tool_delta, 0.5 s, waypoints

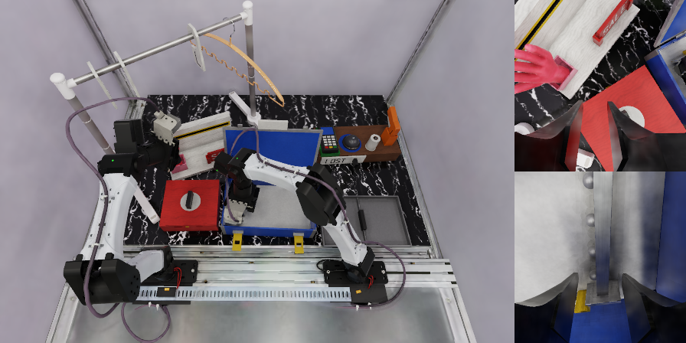R -42 915 420, -6 98 -17, -98 -2 22, 46. L -254 724 472, 39 64 66, 85 2 -52, 25. Camera 947, 0 86 50, 100 0 0

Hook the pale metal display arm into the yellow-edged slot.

R500497508499499500501 L500499500499500500501
